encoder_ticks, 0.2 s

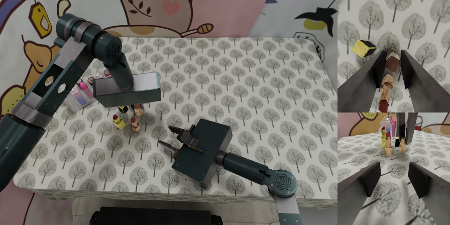R joints -109 97 92 -103 59 63 -85, 415 -73 42, 45 78 -42, 87 -50 0, 45. L joints 40 113 107 48 9 -93 143, 514 28 47, 21 4 -98, 18 -98 -1, 22. Camera 237 -92 527, 47 4 -88, 4 -100 -2
808,3157,3092,881,2718,2762,1083,45,2500,3339,3265,2596,2149,992,3672,22

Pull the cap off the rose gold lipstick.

809,3154,3093,888,2727,2761,1073,45,2496,3340,3262,2591,2148,991,3674,38
